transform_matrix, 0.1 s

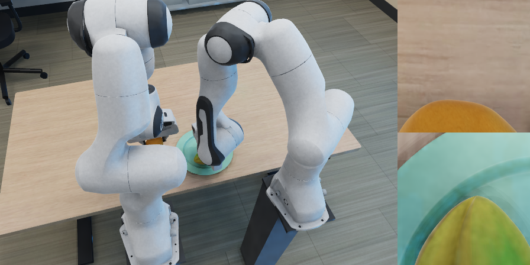R 260 -21 40, -1 1 -100, 99 15 -1, 52. L 344 175 108, 1 0 -100, -1 -100 0, 68. Camera -409 204 1072, 60 -17 -78, -27 -96 1
right matrix: -0.153 0.988 -0.009 0.260 0.988 0.153 0.010 -0.021 0.011 -0.007 -1.000 0.040; gripper: 0.052
left matrix: 1.000 -0.005 0.007 0.344 -0.005 -1.000 -0.003 0.175 0.007 0.003 -1.000 0.108; gripper: 0.068

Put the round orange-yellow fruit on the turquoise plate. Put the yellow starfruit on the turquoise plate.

right matrix: -0.136 0.991 0.000 0.259 0.991 0.136 0.001 -0.020 0.001 0.000 -1.000 0.031; gripper: 0.048
left matrix: 1.000 -0.005 0.005 0.345 -0.005 -1.000 -0.004 0.175 0.005 0.004 -1.000 0.108; gripper: 0.065
